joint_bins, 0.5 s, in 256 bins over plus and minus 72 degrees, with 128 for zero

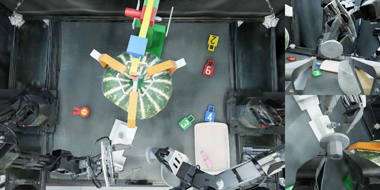R joints 35 -3 23 -52 46 15, -139 -51 205, 18 72 -67, 57 48 67, 26. L joints -40 19 40 -52 -79 19, -159 19 188, 18 -97 14, -98 -17 11, 62. Camera 0 -2 853, 9 0 -100, 1 -100 0

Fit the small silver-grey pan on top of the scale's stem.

128 128 128 128 128 127 33 128 128 128 128 128 128 255
